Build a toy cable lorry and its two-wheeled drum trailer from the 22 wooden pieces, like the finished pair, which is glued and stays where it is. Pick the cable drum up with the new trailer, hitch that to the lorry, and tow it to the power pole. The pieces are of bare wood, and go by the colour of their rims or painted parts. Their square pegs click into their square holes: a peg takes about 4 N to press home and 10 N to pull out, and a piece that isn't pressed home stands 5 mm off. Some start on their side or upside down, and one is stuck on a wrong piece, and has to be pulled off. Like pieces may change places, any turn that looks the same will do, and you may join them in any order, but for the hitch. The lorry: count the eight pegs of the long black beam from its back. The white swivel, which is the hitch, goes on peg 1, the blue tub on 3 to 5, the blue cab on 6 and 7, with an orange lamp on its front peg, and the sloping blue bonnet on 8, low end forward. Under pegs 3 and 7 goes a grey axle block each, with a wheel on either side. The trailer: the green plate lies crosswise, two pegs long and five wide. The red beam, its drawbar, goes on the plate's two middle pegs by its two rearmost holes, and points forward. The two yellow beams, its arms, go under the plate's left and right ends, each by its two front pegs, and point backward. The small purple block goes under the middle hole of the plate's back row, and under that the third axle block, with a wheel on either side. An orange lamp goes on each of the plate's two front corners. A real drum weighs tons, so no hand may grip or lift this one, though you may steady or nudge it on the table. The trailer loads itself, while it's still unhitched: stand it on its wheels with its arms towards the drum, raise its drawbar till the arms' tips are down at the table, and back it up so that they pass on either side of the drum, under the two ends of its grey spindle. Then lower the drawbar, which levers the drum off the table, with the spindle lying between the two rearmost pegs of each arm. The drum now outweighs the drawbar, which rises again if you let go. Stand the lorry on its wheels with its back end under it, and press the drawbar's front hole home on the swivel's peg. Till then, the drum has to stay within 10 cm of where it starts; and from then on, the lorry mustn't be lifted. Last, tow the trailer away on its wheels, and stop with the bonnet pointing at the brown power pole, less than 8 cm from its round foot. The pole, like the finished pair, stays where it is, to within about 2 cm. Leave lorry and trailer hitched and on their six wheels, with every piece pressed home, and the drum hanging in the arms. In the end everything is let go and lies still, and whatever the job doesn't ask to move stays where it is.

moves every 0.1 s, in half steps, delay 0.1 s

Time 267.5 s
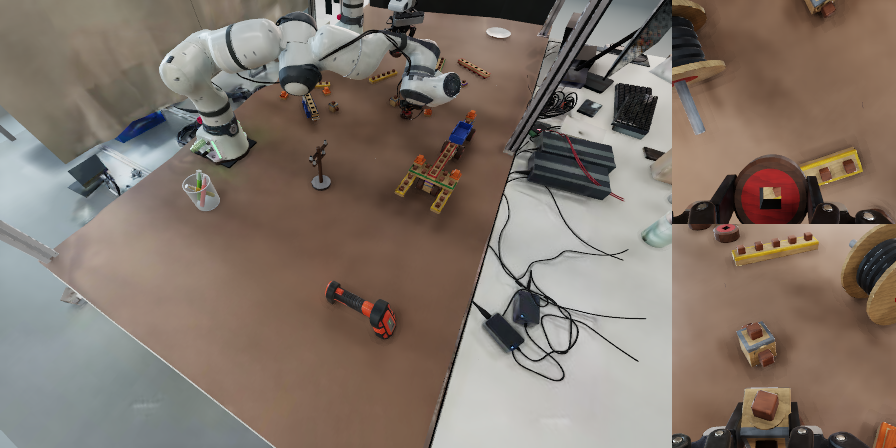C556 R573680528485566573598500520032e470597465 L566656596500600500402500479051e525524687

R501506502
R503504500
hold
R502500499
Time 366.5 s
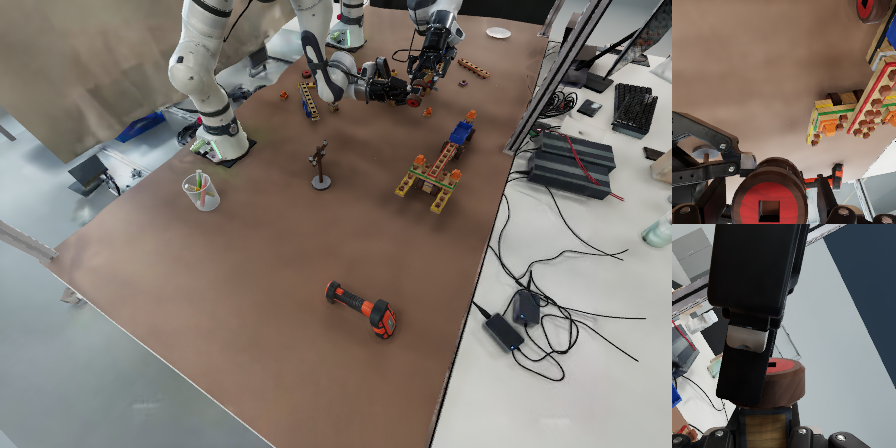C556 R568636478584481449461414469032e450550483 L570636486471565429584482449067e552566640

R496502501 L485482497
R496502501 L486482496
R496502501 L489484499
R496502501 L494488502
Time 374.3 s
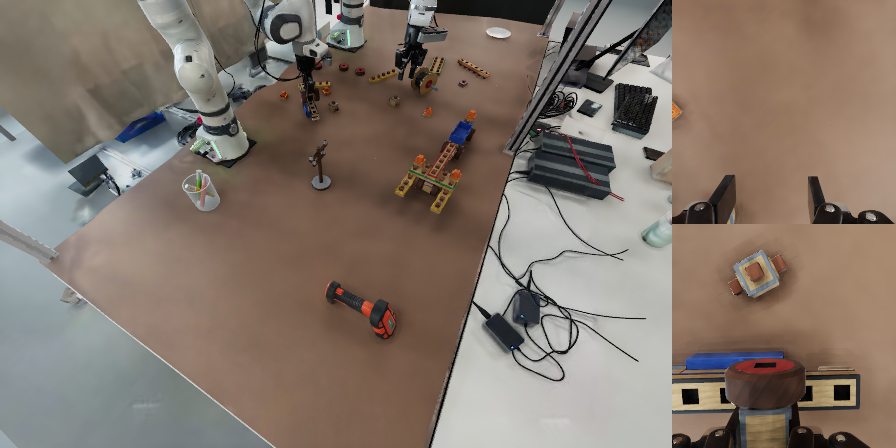C556 R467670531500600498528498404032e396524483 L564648523491598482415483451053e547550649

R502496506 L497516521505552478500
R502496506 L496516524505552478500
R501498504 L496514524504552476500
L498514525502554477500
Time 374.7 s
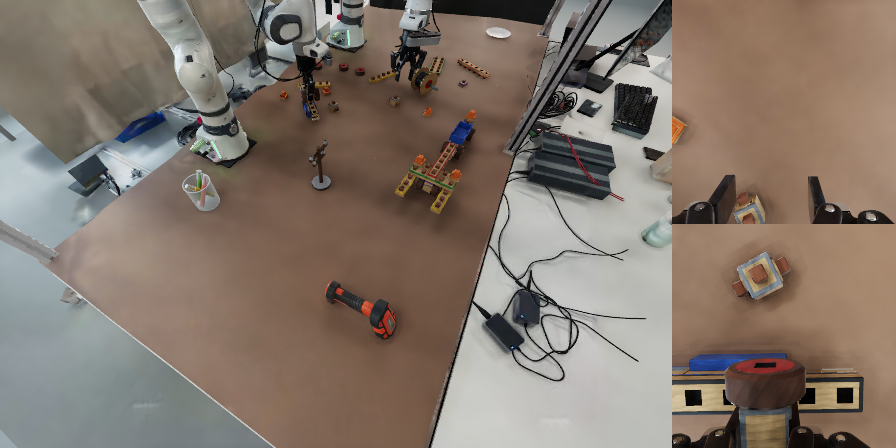C556 R468670531501600500528500404032e397524483 L563651526495599487404492474053e546550649

L496512524502554477500
L498512523499554477500
L498512520496552477500
L498512517495552478500
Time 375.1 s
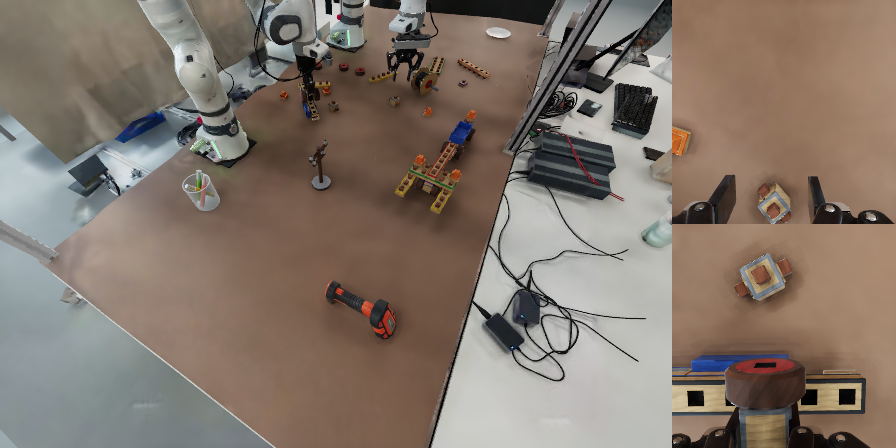C556 R468670532501600501529500404032e397524483 L562653531500600490400500501053e545548650

L498514517495554478500
L497514518493554480500
L496512517492554478500
L496512517492554478500
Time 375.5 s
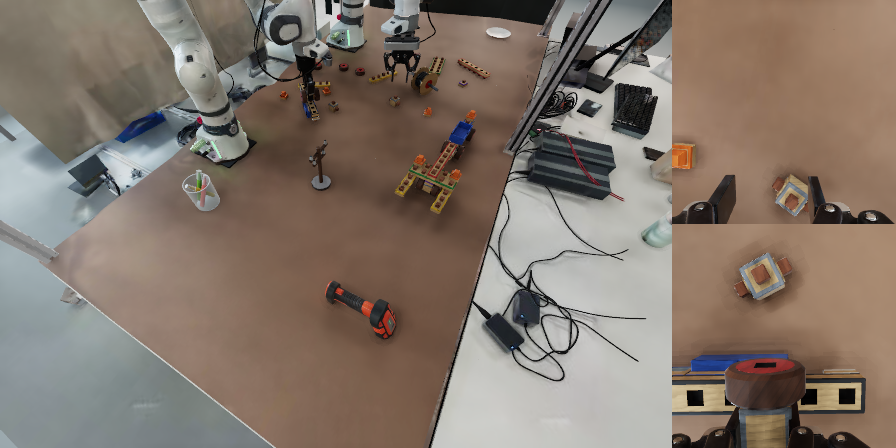C556 R467670532501600500529500404032e397524483 L561656535506599490404508527053e545546652

L496510517491554476500
L493510516491554476500
L493510516491554476500
L491508518491554476500
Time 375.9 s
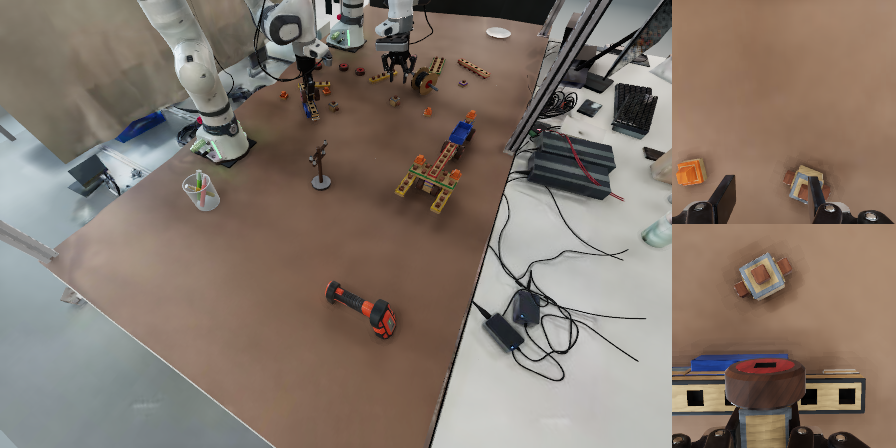C556 R467670532501600501529500404032e397524483 L561659539512598487416517551053e544543655

L490508516489554475500
L490508516489554475500
L489506515489554475500
L490506516489552475500
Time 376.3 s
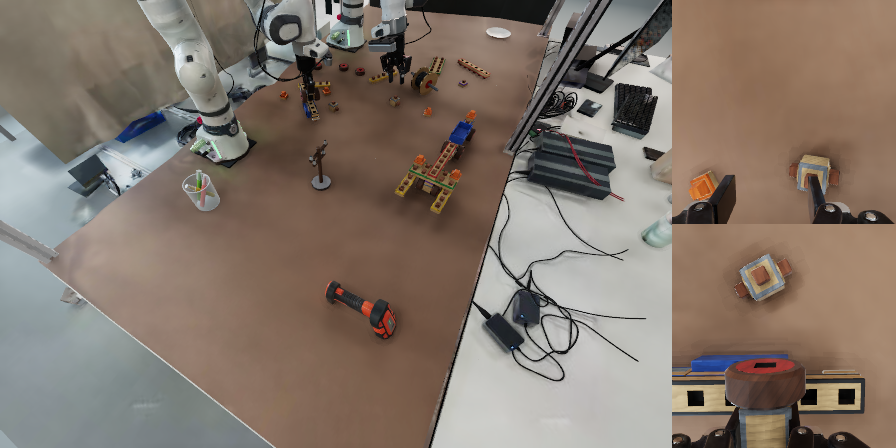C556 R468670532501600501529500404032e396523483 L560662543519596480437528573053e543540658

L490506516491552474500
L490506516493552472500
L487506516493552472500
L483506514494552471500
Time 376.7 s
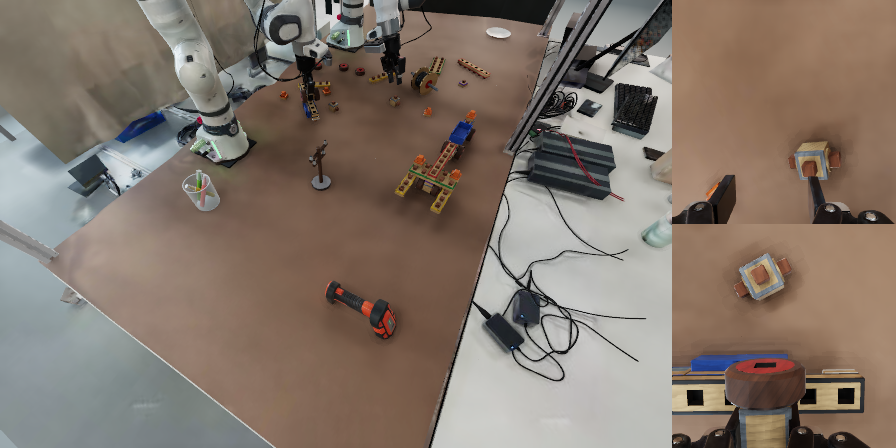C556 R467670532501600501529500404032e396523483 L560665546525593474458534584053e542539660

L480506514494552471500
L479506512497552471500
L476504512497550471500
L476504512495548473500
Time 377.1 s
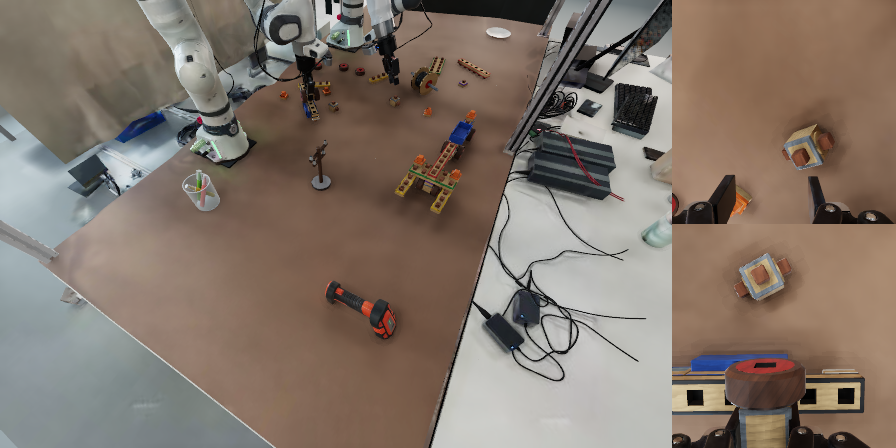C556 R467670532501600501529500404032e396523483 L560667550532589468486538592053e540537661

L473506512495546473500
L473506512497546471500
L472508513500546472500
L472508513500546472500
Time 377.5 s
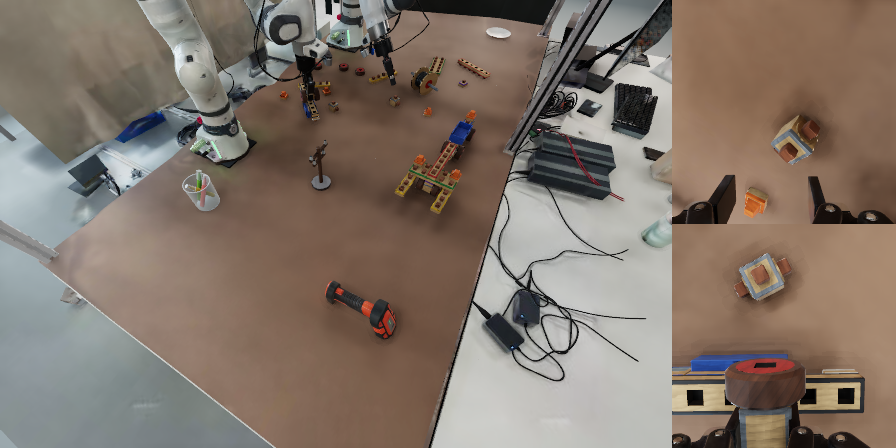C556 R467670532501600501529500404032e396523483 L559669553538584461514536592053e538537661

L473508515501544470500
L474508516503542469500
L479504510499530477500
L481502508499526477500
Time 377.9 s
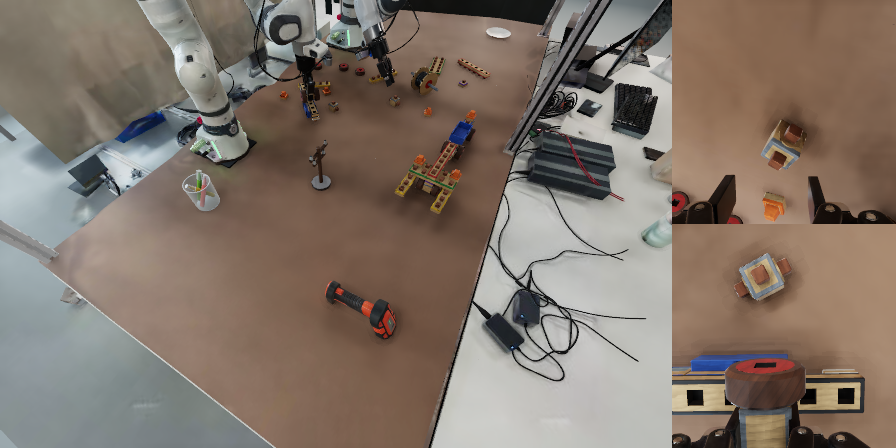C556 R467670532501600501529500404032e396523483 L558672557541579455539529587053e536536661

L484500506499526477500
L484500506499526477500
L482502507499526477500
L482502507501524476500
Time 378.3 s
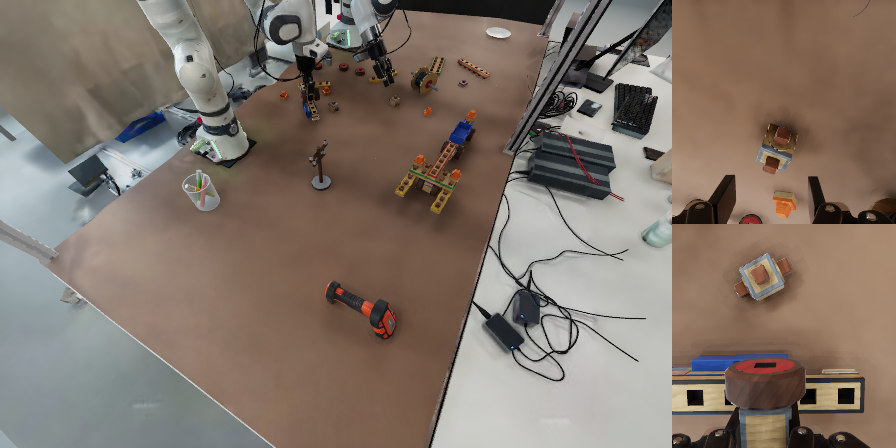C556 R467670532501600501529500404032e396523483 L557673559544575451554521581053e535536661

L482504507501526476500
L481500503500520482500
L483498498499514490500
L485494494498510494500
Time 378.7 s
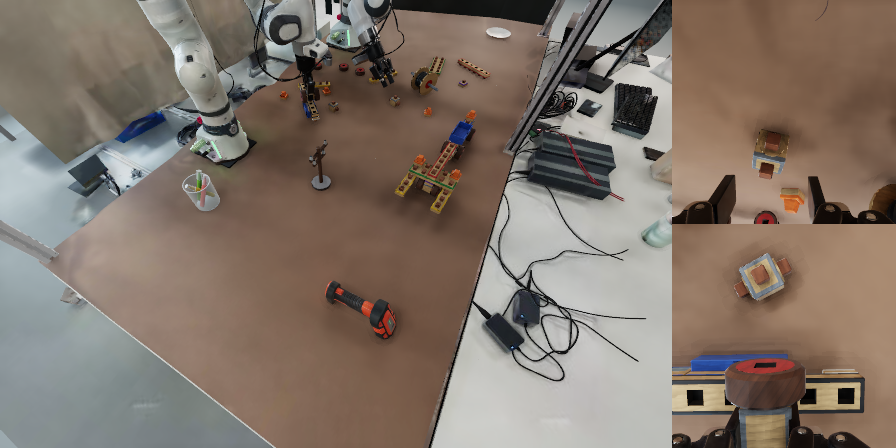C556 R467670532501600501529500404032e396523483 L556675561547572449562514577053e534536661

L488492492497508497500
L488492492497506497500
L488494492497506497500
L489494493496506498500
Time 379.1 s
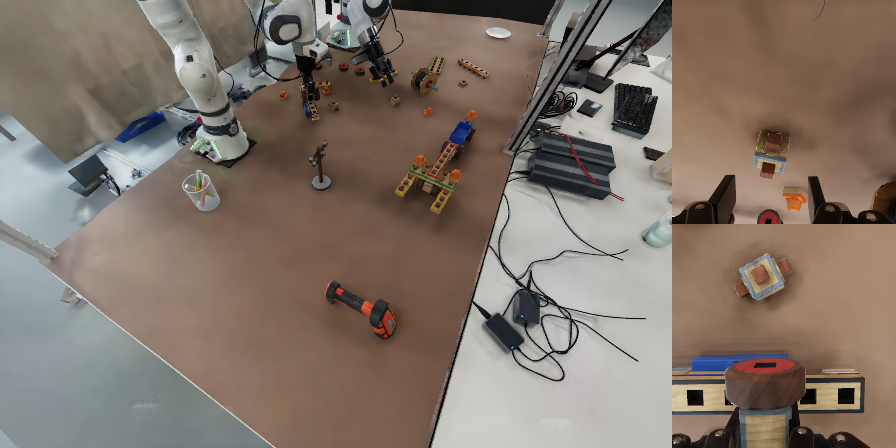C556 R467670532501600501529500404032e396523483 L556674561547572448564514576053e534536661

L491498495
L496500498
hold
hold
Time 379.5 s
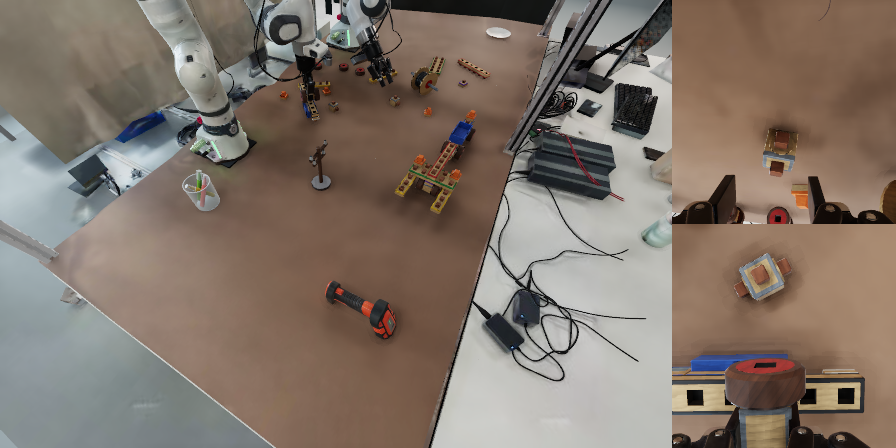C556 R467670532501600501529500404032e396523483 L555674560546571446566514574053e533535661

hold
L499504506504508492500
L498508510506516482500
L496510511506516482500
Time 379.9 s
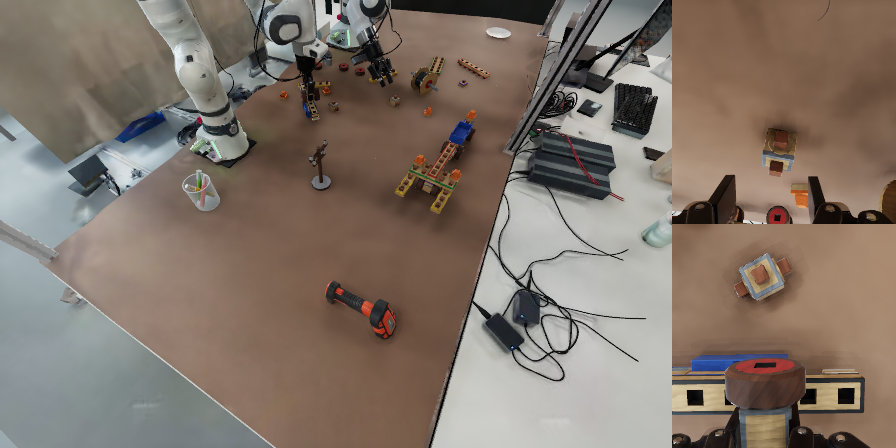C556 R467670532501600501529500404032e396523483 L555674561547569445568512573053e532535661

L496512511507518481500
L498512510509518480500
L504514502509516482500
L507518496507512486500
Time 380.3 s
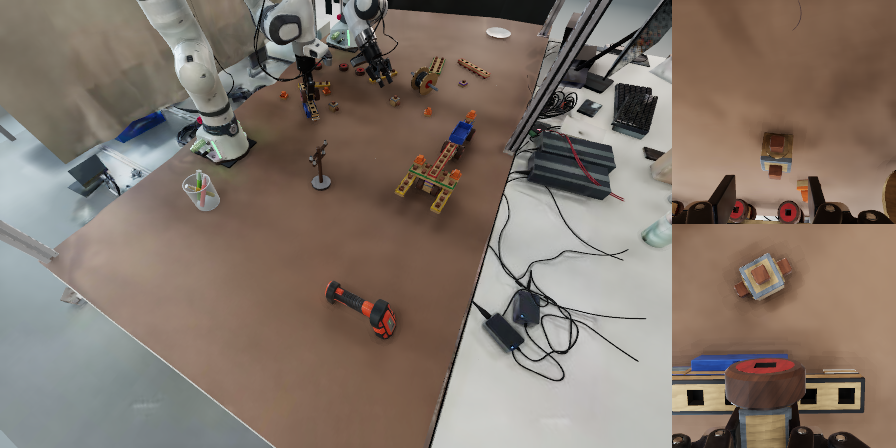C556 R467670532501600501529500404032e396523483 L554675562548567443573506568053e532536661

L509520492507508489500
L509520492506506492500
L505522493506504495500
L502520493506504498500
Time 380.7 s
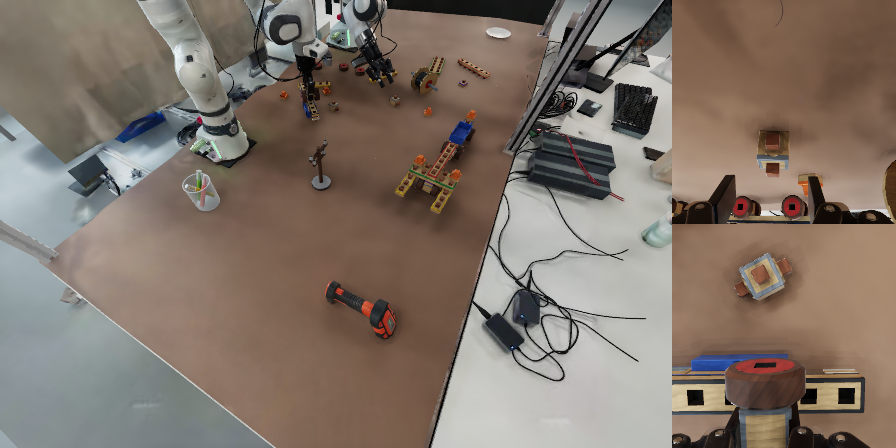C556 R467670532501600501529500404032e396523483 L555675562549565442575502566053e531536660

L501518494506504498500
L502518493506504498500
L502518493506504498500
L502516493
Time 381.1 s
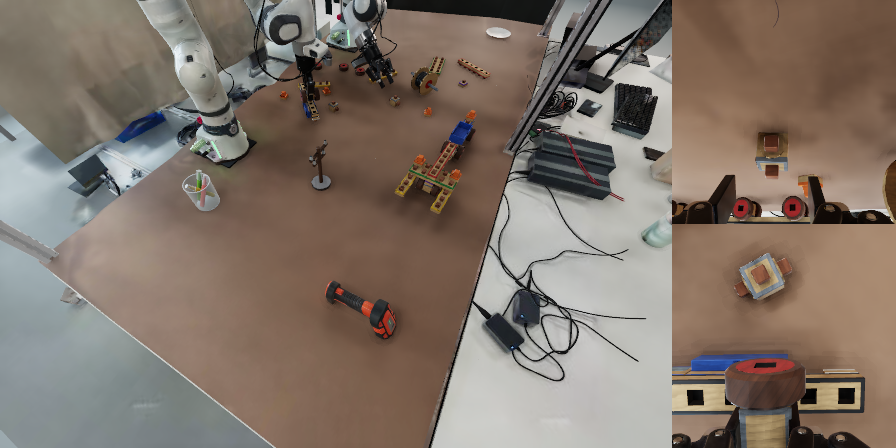C556 R467670532501600500529500404032e396523483 L555676562549565442575501566053e532536660

L501512492
L501508492
L501504494
hold
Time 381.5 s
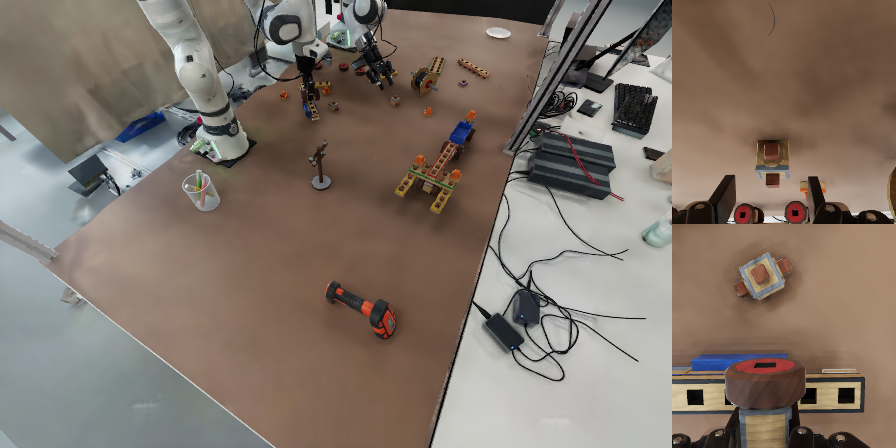C556 R467670532501600500529500404032e396523483 L555678561549565443576499565053e532537658

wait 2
L500496503
L500496503
L500496503
L500496503
L500496503
L500496503
L500496503
L500496503
L500496503
L500496503
L498498501
L497498503
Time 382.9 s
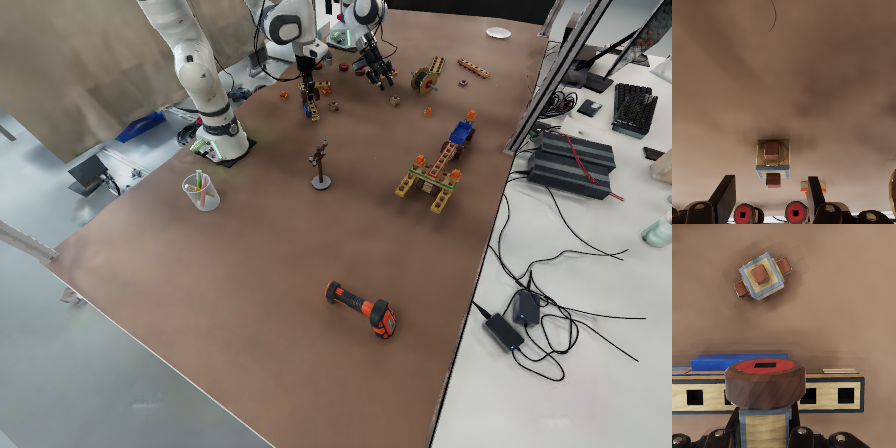C556 R467670532501600500529500404032e396523483 L556678561549565442576499565053e533537658

L497500503
L497500503
L498502504
R501502502 L498502504
R503506503 L498502504
R503508503 L498500504
R503510503
R503510503
R501512502
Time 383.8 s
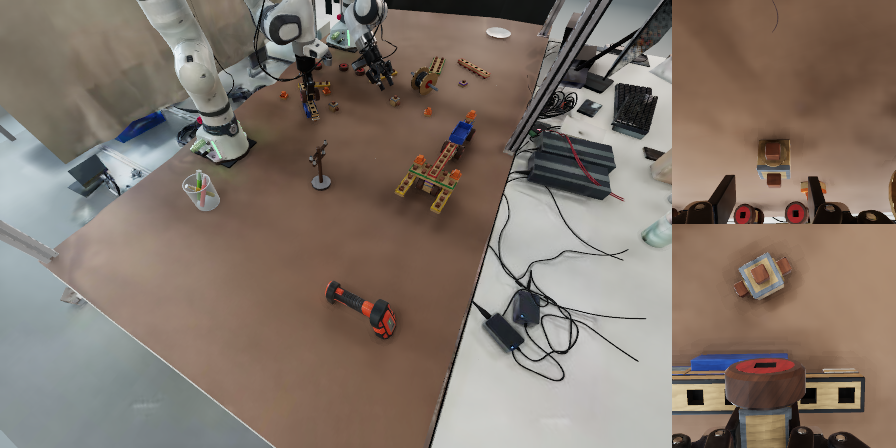C556 R467670532501600500528500404032e397524483 L556678561549566443576500565053e532537658

R501512502
R501512502
R503512503
R503512503
R504512502
R505510503
R507506505
R507504505
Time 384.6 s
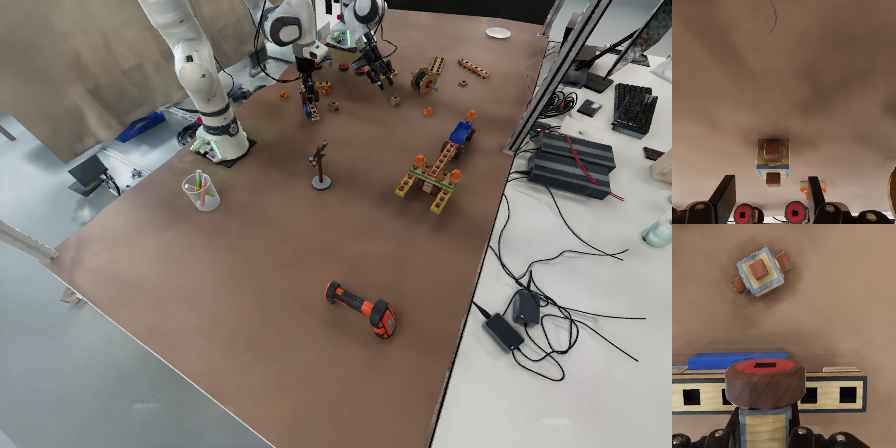C556 R467672531500600500528500404032e398524484 L556677561549566443576500565053e532537658

R505502503
hold
hold
hold
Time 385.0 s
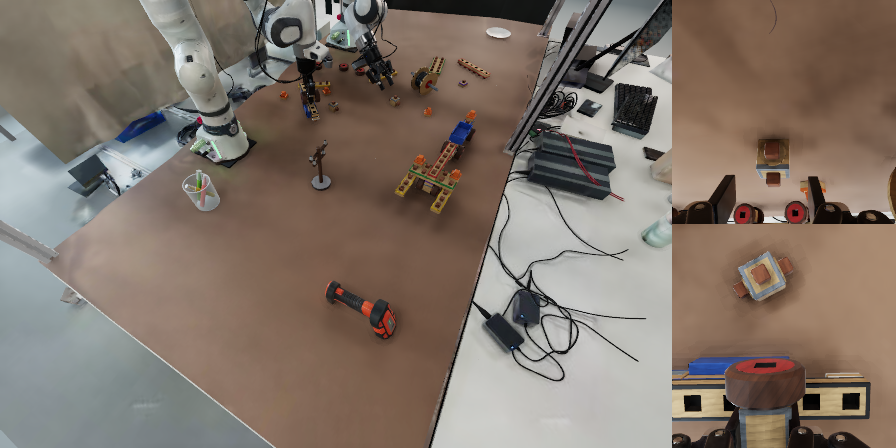C556 R468673532501600500528500404032e399524484 L556677561549566443576500565053e532537658

hold
hold
hold
hold
R499502498
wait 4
R499504498
R499504498
R499504498
R499504498
hold
hold
R499502498
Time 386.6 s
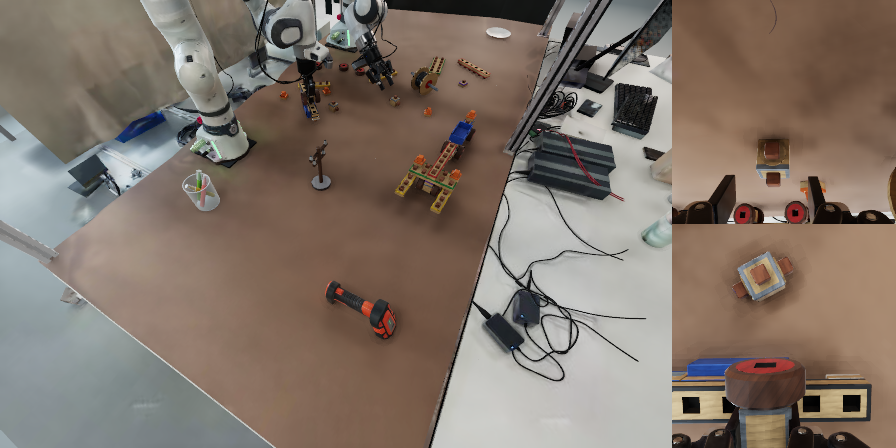C556 R468673532501600500528500404032e400524484 L556677561549566443576500565053e532537658

R499502498
R499504498
R499504498
R499506498
R499506498
R499506498
R499506498
R499506498
R499506498
R499506498
R499506498
R499506498
R497504500
R496504498
R495504497
R492502496
R492502496
R489502496
R489504496
R489504496
R489504496
R489504496
R493506498
R497506500
R497506500
R497506500
R497506500
R497506500
R497506500
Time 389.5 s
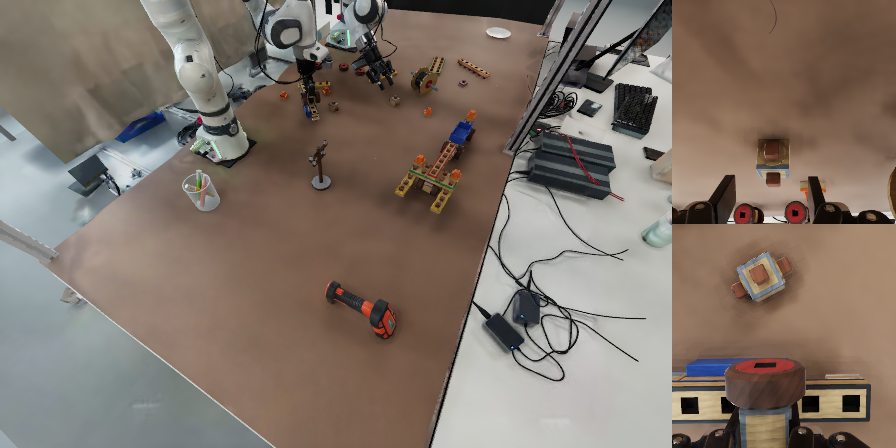C556 R468673532501600500528500404032e400524484 L556677561549566443576500565053e532537658

R498504501
hold
R501496502
R500496500
